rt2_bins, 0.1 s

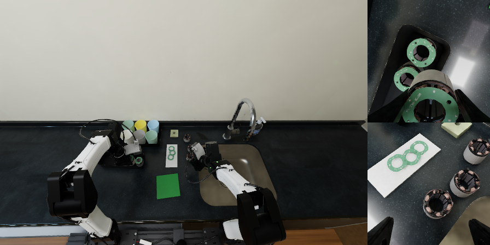R 352 -121 99, 53 48 -70, 71 -71 5, 74. L 336 232 115, 8 -22 -97, -96 -27 -2, 46. Camera -42 -38 849, 66 -3 -75, -2 -100 2

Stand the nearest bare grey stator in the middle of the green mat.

0 131 129 128 128 128 128 59 131 134 127 129 126 124 188
